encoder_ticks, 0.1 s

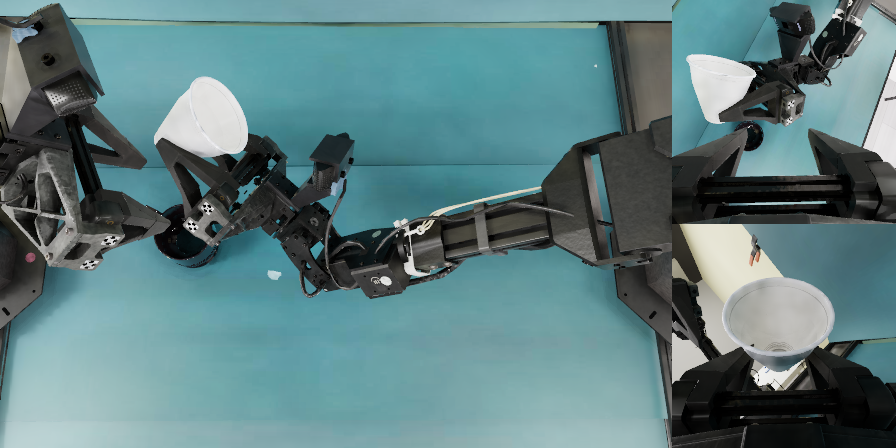R joints 4 40 1 41 -70 10, 91 156 222, 58 75 32, 72 -28 -64, 48. L joints -4 -33 30 11 57 -37, 10 160 298, 13 -60 -79, -88 -44 19, 64. Camera -160 1 783, 27 -1 -96, 0 -100 1
2089,2498,2060,2517,1246,2165,48,2003,1670,2388,2174,2699,1625,64

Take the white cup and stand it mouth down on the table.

2092,2502,2047,2519,1246,2457,45,1994,1710,2310,2219,2830,1545,64
